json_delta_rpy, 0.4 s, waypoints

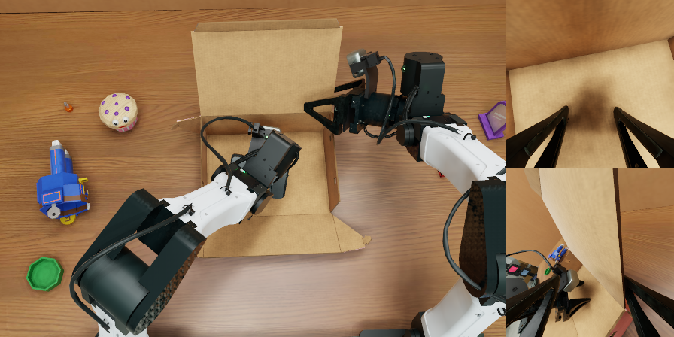R 429 -95 157, 37 86 -35, 62 -51 -60, 81. L 349 14 21, 50 -9 -86, -20 -98 -1, 59. Camera 23 42 902, 35 -1 -94, -3 -100 0

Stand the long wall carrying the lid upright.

{"right": {"position": {"x": 1.1, "y": -20.4, "z": -7.9}, "rotation": {"roll": 0.1, "pitch": 1.3, "yaw": 0.4}, "grip": 0.86}, "left": {"position": {"x": -10.0, "y": 1.1, "z": -15.7}, "rotation": {"roll": 0.5, "pitch": 3.7, "yaw": -1.4}, "grip": 0.68}}
